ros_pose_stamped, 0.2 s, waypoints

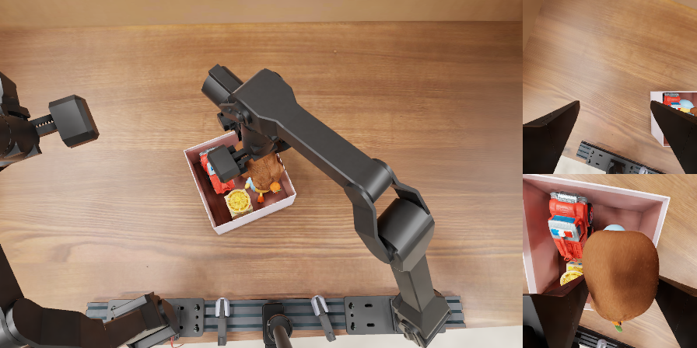R 314 49 135, 1 2 -100, 48 -87 -1, 60. L 282 370 311, 34 14 -93, 35 -94 -1, 85. Camera 71 51 787, 31 -1 -95, -3 -100 0
right_pose: {position: {x: 0.3139, y: 0.0490, z: 0.1351}, orientation: {x: -0.968, y: -0.250, z: -0.007, w: 0.008}}
right_gripper: {position: 0.0604}
left_pose: {position: {x: 0.2822, y: 0.3702, z: 0.3108}, orientation: {x: -0.967, y: -0.175, z: -0.181, w: 0.039}}
left_gripper: {position: 0.0854}

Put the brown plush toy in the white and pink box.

right_pose: {position: {x: 0.3142, y: 0.0497, z: 0.1230}, orientation: {x: -0.969, y: -0.248, z: -0.008, w: 0.010}}
right_gripper: {position: 0.0476}
left_pose: {position: {x: 0.2823, y: 0.3703, z: 0.3109}, orientation: {x: -0.967, y: -0.175, z: -0.181, w: 0.039}}
left_gripper: {position: 0.0852}
